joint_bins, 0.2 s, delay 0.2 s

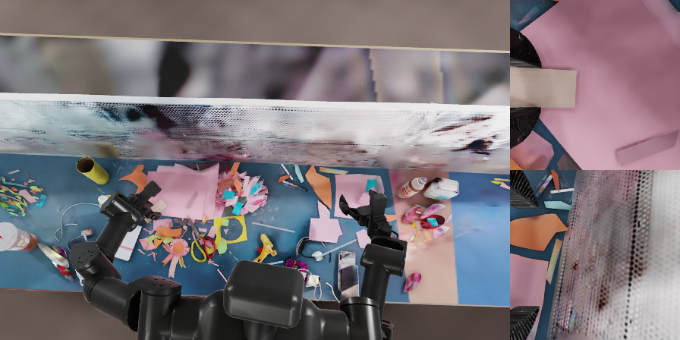R joints 11 -15 -17 -118 -1 47 33, 474 -340 219, 78 22 -59, 27 -96 0, 105. L joints -22 55 -46 -65 21 30 -36, 369 487 16, 17 -14 -98, -64 -77 -1, 46. Camera 73 27 1489, 34 2 -94, 9 -100 1

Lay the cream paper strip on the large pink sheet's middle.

128 128 128 128 128 128 128 255 132 141 132 104 137 141 130 98
